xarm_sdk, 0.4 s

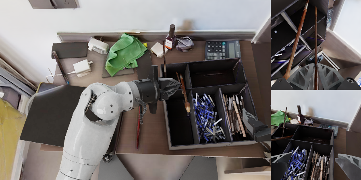R 356 -295 236, 77 24 -59, 29 -96 -1, 79. L 447 -78 191, 37 -82 -43, 75 -1 67, 2. Camera 170 -3 843, 37 8 -93, 4 -100 -7
right.set_servo_cartesian([356.0, -295.1, 235.8, -178.6, -54.1, 15.7])
right.set_gripper_position(850)
left.set_servo_cartesian([446.8, -77.6, 191.5, 123.1, 37.3, 46.1])
left.set_gripper_position(25)

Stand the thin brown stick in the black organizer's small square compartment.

left.set_servo_cartesian([452.2, -81.5, 155.1, 123.6, 37.5, 46.4])
left.set_gripper_position(0)
